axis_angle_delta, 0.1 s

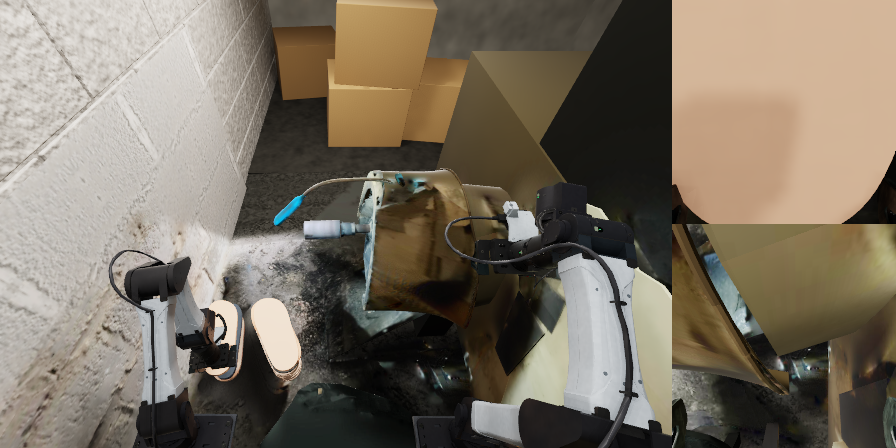R 276 -361 648, 44 -1 -90, -3 -100 0, 98. L 212 356 120, -3 0 -100, 16 -99 -1, 92. Camera -81 0 1170, 66 -2 -75, 0 -100 3

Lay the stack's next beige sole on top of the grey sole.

right position: 0.0 0.0 0.0; gripper: 9.8
left position: 0.6 -0.1 -2.9; rotation: -0.22 -0.87 -0.43 2.3; gripper: 5.2
